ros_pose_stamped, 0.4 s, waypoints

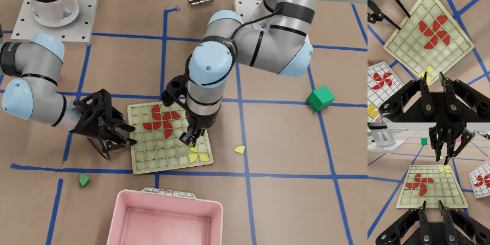R 456 -83 19, -11 70 -70, 99 16 0, 40. L 474 94 56, -1 0 -100, -81 59 1, 39. Camera 866 10 817, -50 6 -87, 0 100 7
right_pose: {position: {x: 0.4556, y: -0.0826, z: 0.0190}, orientation: {x: -0.599, y: -0.702, z: -0.251, w: 0.291}}
right_gripper: {position: 0.0398}
left_pose: {position: {x: 0.4740, y: 0.0936, z: 0.0558}, orientation: {x: 0.454, y: -0.891, z: -0.003, w: 0.002}}
left_gripper: {position: 0.0391}

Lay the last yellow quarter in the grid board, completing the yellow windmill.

right_pose: {position: {x: 0.4557, y: -0.0827, z: 0.0190}, orientation: {x: -0.599, y: -0.702, z: -0.250, w: 0.291}}
right_gripper: {position: 0.0393}
left_pose: {position: {x: 0.4824, y: 0.1525, z: 0.0418}, orientation: {x: 0.647, y: -0.762, z: -0.002, w: 0.001}}
left_gripper: {position: 0.0387}
